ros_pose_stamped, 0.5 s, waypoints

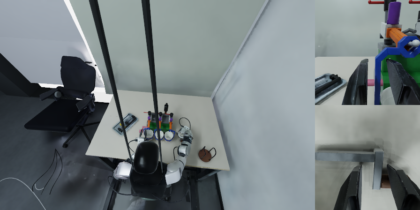R 342 -240 16, 12 -12 -99, -55 -83 4, 30. L 318 85 151, 96 -1 28, -1 -100 -1, 23. Camera -124 -46 1026, 63 4 -77, 9 -100 2
right_pose: {position: {x: 0.3420, y: -0.2395, z: 0.0159}, orientation: {x: 0.954, y: -0.287, z: 0.075, w: 0.042}}
right_gripper: {position: 0.0297}
left_pose: {position: {x: 0.3177, y: 0.0848, z: 0.1510}, orientation: {x: -0.601, y: 0.006, z: -0.799, w: 0.001}}
left_gripper: {position: 0.0231}

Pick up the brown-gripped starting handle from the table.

right_pose: {position: {x: 0.3410, y: -0.2435, z: 0.0134}, orientation: {x: 0.953, y: -0.292, z: 0.072, w: 0.050}}
right_gripper: {position: 0.0000}
left_pose: {position: {x: 0.3177, y: 0.0848, z: 0.1509}, orientation: {x: -0.602, y: 0.005, z: -0.799, w: 0.000}}
left_gripper: {position: 0.0244}
